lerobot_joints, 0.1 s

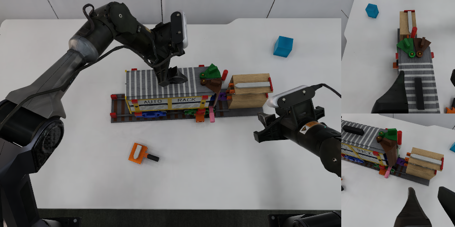R joints 10 57 -29 13 23 -21, 263 -238 224, 63 24 -73, 36 -93 0, 40. L joints -26 120 -107 -38 66 73, 390 -23 247, 2 -64 -77, -100 -4 1, 74. Camera 11 5 845, 38 0 -92, -2 -100 -1
{"right_j1.pos": 9.8, "right_j2.pos": 56.9, "right_j3.pos": -28.7, "right_j4.pos": 13.1, "right_j5.pos": 23.3, "right_j6.pos": -21.4, "right_grip.pos": 40, "left_j1.pos": -26.5, "left_j2.pos": 120.2, "left_j3.pos": -107.0, "left_j4.pos": -37.7, "left_j5.pos": 65.5, "left_j6.pos": 73.2, "left_grip.pos": 74}

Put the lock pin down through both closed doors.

{"right_j1.pos": 13.6, "right_j2.pos": 45.4, "right_j3.pos": -21.4, "right_j4.pos": -10.6, "right_j5.pos": 19.9, "right_j6.pos": 10.7, "right_grip.pos": 41, "left_j1.pos": -26.5, "left_j2.pos": 120.2, "left_j3.pos": -107.0, "left_j4.pos": -37.7, "left_j5.pos": 65.5, "left_j6.pos": 73.2, "left_grip.pos": 74}
